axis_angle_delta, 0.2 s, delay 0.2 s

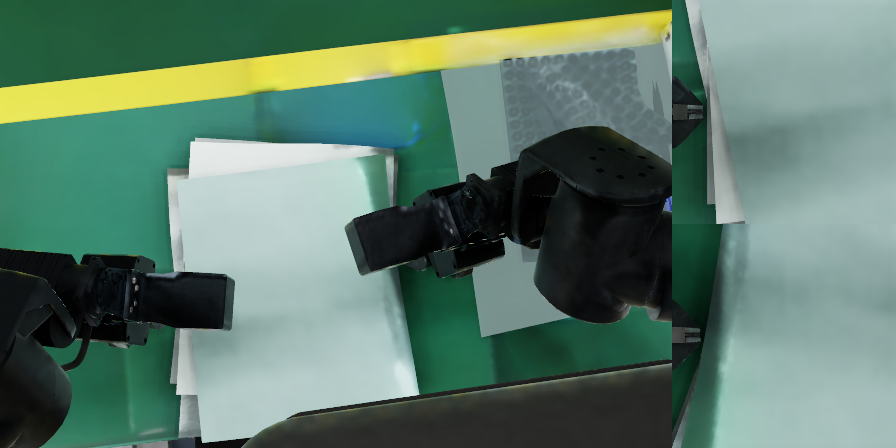R 268 -64 31, -6 32 -95, 98 17 0, 0. L 242 210 35, -4 -19 -98, -98 21 0, 0. Camera 160 35 896, 17 -2 -99, -12 -99 0

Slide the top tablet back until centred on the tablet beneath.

right position: 0.0 -0.7 0.0; rotation: -0.55 0.49 -0.67 0.3
left position: -0.1 0.6 0.1; rotation: 0.96 0.27 0.08 0.2
